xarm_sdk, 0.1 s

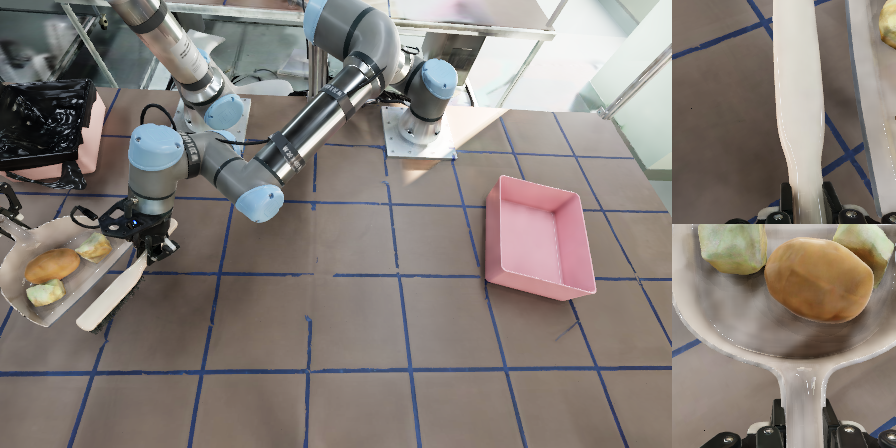R 520 -648 162, 20 38 -90, 87 -50 -1, 27. L 567 -374 143, 26 -37 -89, -48 -85 21, 23. Camera 860 -6 820, -50 8 -86, 2 100 8
right.set_servo_cartesian([520.3, -648.5, 162.4, -179.3, -25.6, 60.0])
right.set_gripper_position(266)
left.set_servo_cartesian([566.7, -373.6, 142.8, 166.8, -23.3, -24.0])
left.set_gripper_position(221)

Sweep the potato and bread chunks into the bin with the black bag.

right.set_servo_cartesian([520.3, -648.5, 168.2, -179.5, -25.7, 60.1])
right.set_gripper_position(0)
left.set_servo_cartesian([565.9, -373.6, 145.7, 166.7, -23.4, -24.1])
left.set_gripper_position(3)
